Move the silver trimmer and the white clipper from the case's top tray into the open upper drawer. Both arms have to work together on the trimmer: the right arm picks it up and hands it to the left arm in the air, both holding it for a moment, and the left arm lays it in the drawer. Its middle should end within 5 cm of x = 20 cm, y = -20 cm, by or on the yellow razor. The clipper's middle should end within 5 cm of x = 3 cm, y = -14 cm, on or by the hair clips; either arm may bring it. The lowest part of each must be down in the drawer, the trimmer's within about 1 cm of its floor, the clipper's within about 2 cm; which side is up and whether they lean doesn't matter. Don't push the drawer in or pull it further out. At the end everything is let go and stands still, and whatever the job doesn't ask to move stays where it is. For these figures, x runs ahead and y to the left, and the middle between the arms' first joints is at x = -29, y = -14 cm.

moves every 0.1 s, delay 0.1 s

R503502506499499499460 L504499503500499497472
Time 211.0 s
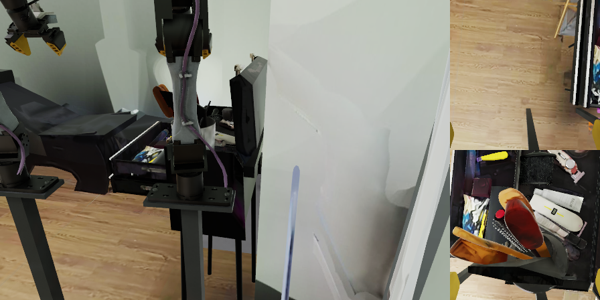C524 R470527478504589545600501490093 L361527491506589545599498489093

R506504513499497498460 L508499506500498494472
R512509531497492494472 L520497514500496487485
R519511546497489492492 L531495521500493480500
R524512563497484490500 L544490529501491472500
R526511571497480488500 L550485534503489467500
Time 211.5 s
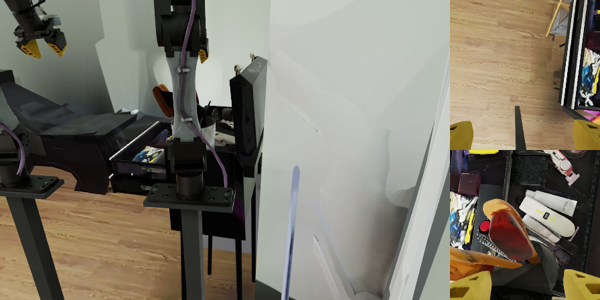C524 R475532487508592538600494495047 L365529494513590542599489494066

R526516570496476488500 L554481535502488464500
R527522566493474488500 L557479534500488463500
R527534553488471489500 L561477532497489461500
R527542545484469490500 L564475529494490459500
R528553532480467491500 L564474525490491459500
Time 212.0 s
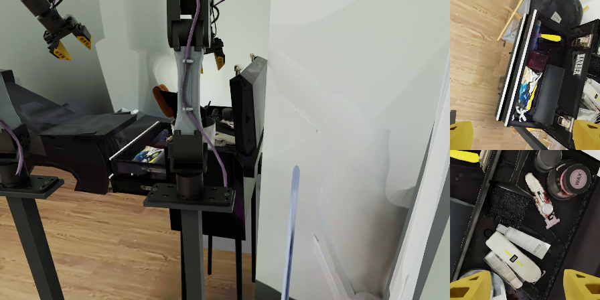C524 R486544514512595529596481522047 L384528504540582541587452510066

R528559524478467492500 L564472522488492460500
R528559511480472495500 L564471517485494461500
R528555503483476498500 L564471512482496462500
R526547497487482500500 L560471509481498464500
R524545496490486502500 L556472507481500466500
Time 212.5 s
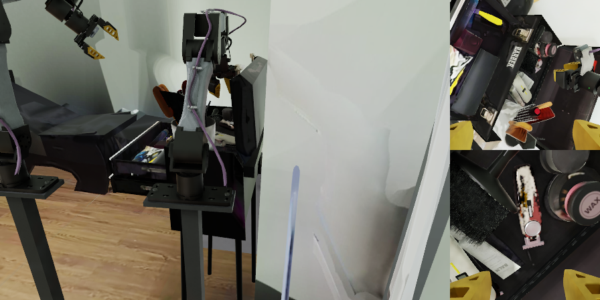C524 R497567524512599511582483555047 L407525511568566532559425531066

R517542498492490503500 L544474505486501473500
R511538500494492504500 L534475503490501478500
R505529501496494504500 L521478502495501485500
R501521501498496504500 L513482502498502489500
R499515500498497504500 L509487501500502493500
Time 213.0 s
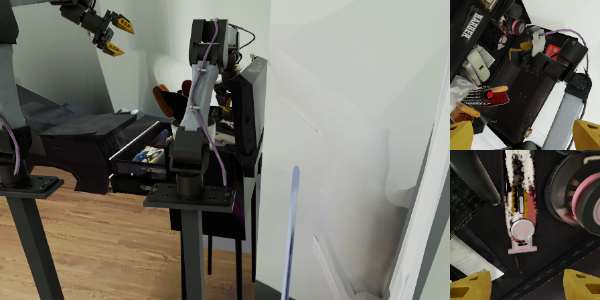C524 R504579523511599506577488563047 L419520512581553524538420546066

R498512499498498504500 L507489501501502494500
R498510498497499503500 L507490501501502495500
R498510496497499503500 L506491501502503496500
R498510496497499503500 L506492500502503496500
R498510496497499503500 L506492500502503496500
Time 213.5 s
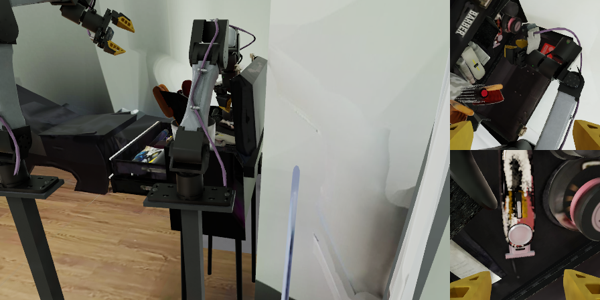C524 R505580524511599507576487564047 L420519513582551524536420547066

R498509496497499503500 L506492500502503496500
R498509496497499503500 L506492500502503496500
R498509496496499503500 L506492500502503496500
R498509496497499503500 L506492500502503496500
R498508496497499503500 L505493500501503497500
R499507497497500503500 L504495500501502498500
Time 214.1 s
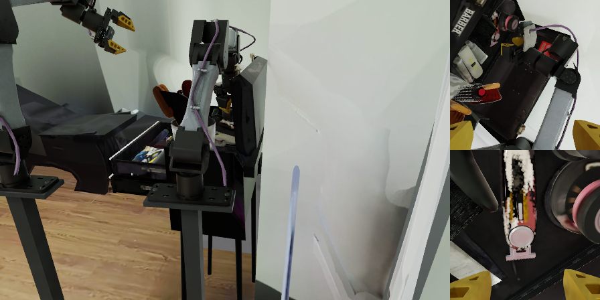C524 R504580524510599506576488564047 L421518513584549524535418546066

R499506496497500502500 L503496501
R499506497497500502500 L502496501
R499505498498500502500 L501496501
R499505498498500502500 L501496501
R499505497498500502500 L501496501
R499505497498500502500 L501496501
R499505497498500502500 L501496501
R499505497498500502500 L501497501
R499505497498500502500 L500498501
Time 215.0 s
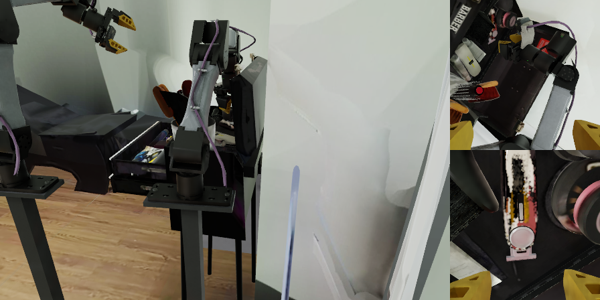C524 R504581524510599506576488564047 L421518513585548523535418545066

R499505497498500502500
R499505497
R499505497
R499505497
R501510496498500501506
R504514495499500499506
R508520495500500498500
R511520497502500495500
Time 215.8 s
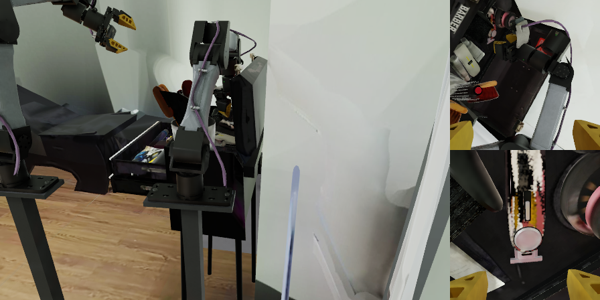C524 R505585522509600503576491564052 L421518513585548523535418545066

R511513502505500495500
R510506506506500495500
R500500500500500500500
R500500500
hold
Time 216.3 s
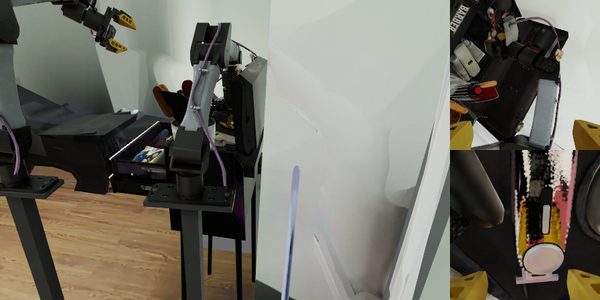C524 R505593520509600501576493564052 L421517513585548523535418545066

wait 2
R502498502501500499500
R503496504502500498500
R504495505503500497500
R507495506504500496500
R509496508505500495500
R509496507505500495500
R507499504503500496500
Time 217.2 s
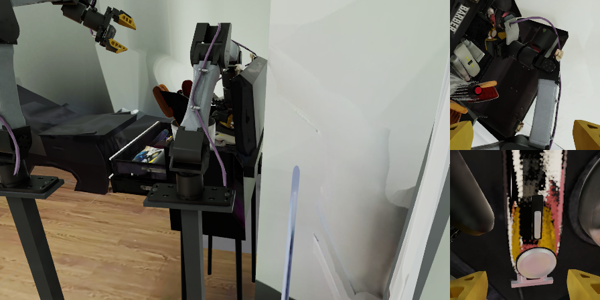C524 R506593521510599504576490564052 L421517513585548523535418545065

R506502501502500497500
R505502500501500497500
R505505499501500497500
R505505499501500497500
R505506499
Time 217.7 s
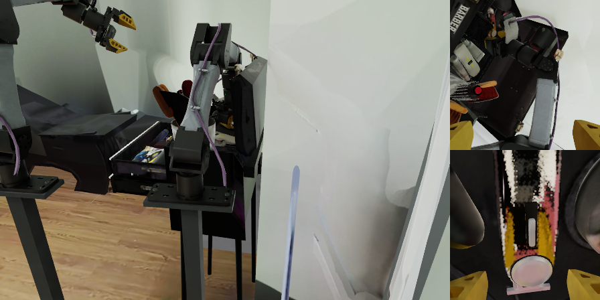C524 R506595522510599505576489564052 L421517513585548523535418545065

R505506500501500497500
R505507500501500497500
R505508499
R505509499
R505510499
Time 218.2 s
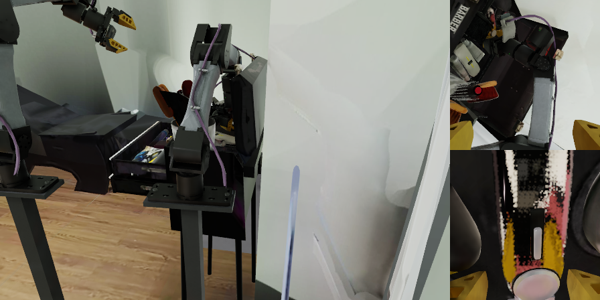C524 R506597522510599505576489564052 L421517513585548523535418545065

R505510499
R505508498
R505506499
R505505498
R505504497
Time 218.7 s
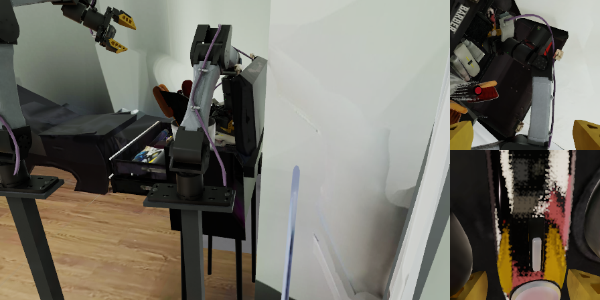C524 R506599522510599506576488564052 L421517513585548523535418545065

R504505497
R504505497
R504504497
R505504497
R505505497
R505505497
R504504497
R504504497
R505504497
R504504497
R504505497
R505504497
R505504497
R505504497
R504504497
R504504497
R504504497
R504504498
R503504498
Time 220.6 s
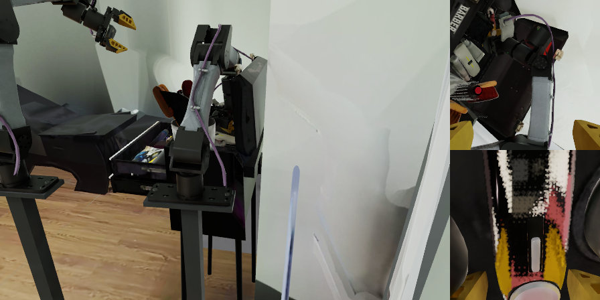C524 R506599522511599506576487564052 L421517513585548523535418545065

R503503498
R503503497
R501503499
R499503500
R500503500499500499460
R500503500499500499460
R500502501500500498467
R499502501500500499469
R499502501500500499469
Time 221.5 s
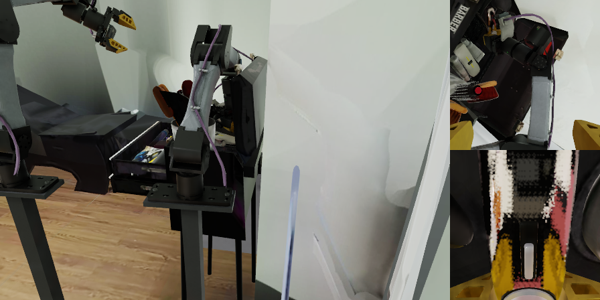C524 R507599522512599506576487564032 L421517513585548523535418545065

R500502500500500499469
R500502500
R500502500
R499500499
R499498499
R500493499
R500488499
R501481500
R501474499
R499463500
R497456502503500497490
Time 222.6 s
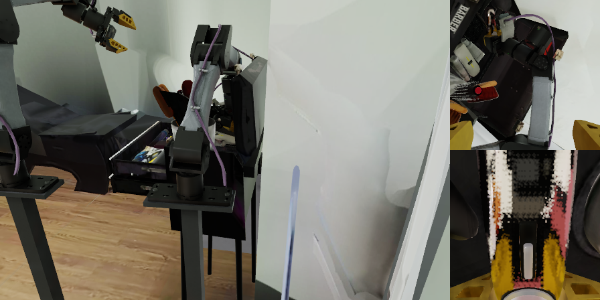C524 R507598522512599505576488564032 L421517513585548523535418545065

R492447505506499495490
R486441505508499494490
R475427510516498495490
R465413517524497496490
R455408527535493502490
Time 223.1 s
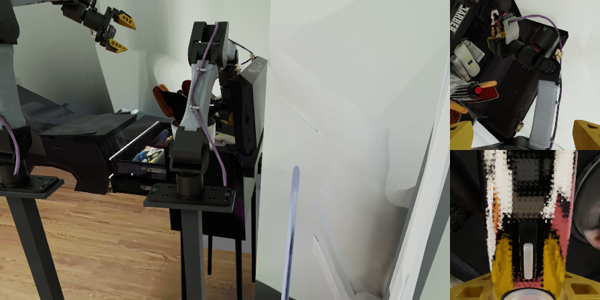C524 R504589522515599506574485566032 L421517513585548523535418545065

R447415533541489509490
R441428543546483517490
R438434553550477522490
R435432553553471523490
R432422550556467523490
